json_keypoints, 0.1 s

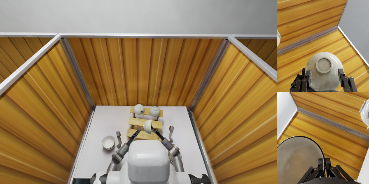R 417 -55 267, 60 71 38, 49 5 -87, 6. L 372 47 292, 65 -62 44, -46 14 88, 54. Camera -94 50 1219, 69 0 -72, 1 -100 0
{"right": {"points": [346.0, -139.5, 221.4, 411.2, -55.3, 278.2, 423.8, -53.9, 256.0]}, "left": {"points": [294.1, 121.3, 240.0, 355.1, 51.8, 325.0, 389.1, 41.5, 259.7]}}

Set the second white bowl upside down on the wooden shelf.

{"right": {"points": [346.0, -139.4, 221.4, 412.6, -55.1, 275.7, 422.4, -54.0, 258.3]}, "left": {"points": [300.2, 115.7, 244.2, 361.4, 46.3, 329.1, 395.1, 36.0, 264.3]}}
